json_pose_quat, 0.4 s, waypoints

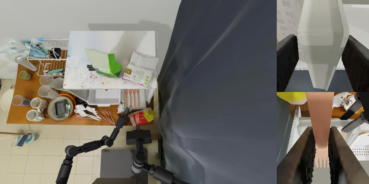R 449 -159 310, 57 4 -82, -7 100 0, 10. L 595 -75 159, 89 -46 1, -1 1 100, 39. Camera 414 -162 1458, 25 0 -97, 0 -100 0
{"right": {"position": [0.449, -0.159, 0.310], "rotation": [0.301, -0.032, 0.953, 0.013], "gripper": 0.010}, "left": {"position": [0.595, -0.075, 0.159], "rotation": [0.609, 0.600, 0.365, 0.368], "gripper": 0.039}}

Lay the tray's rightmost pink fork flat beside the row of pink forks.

{"right": {"position": [0.451, -0.162, 0.308], "rotation": [0.302, -0.031, 0.953, 0.011], "gripper": 0.000}, "left": {"position": [0.590, -0.073, 0.159], "rotation": [0.610, 0.599, 0.364, 0.368], "gripper": 0.062}}
